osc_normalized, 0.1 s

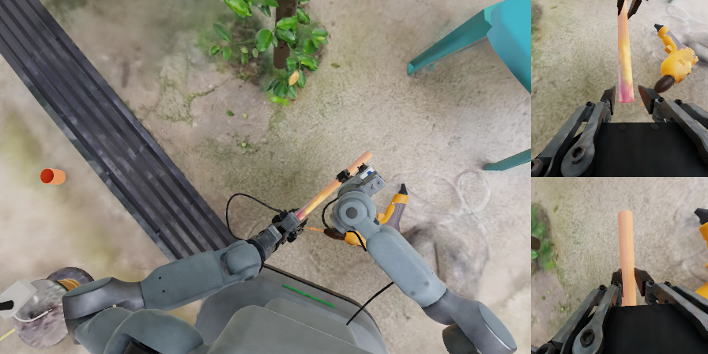R 425 -4 133, 39 7 -92, -46 -85 -26, 22. L 248 93 140, 54 -35 -76, -47 -88 7, 41. Camera 281 95 1189, 4 14 -99, 34 -93 -12

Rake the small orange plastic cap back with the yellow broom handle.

[0.000, 0.000, 0.000, 0.000, 0.000, 0.000, 1.00, 0.010, -0.003, -0.014, 0.000, 0.000, 0.000, 0.21]
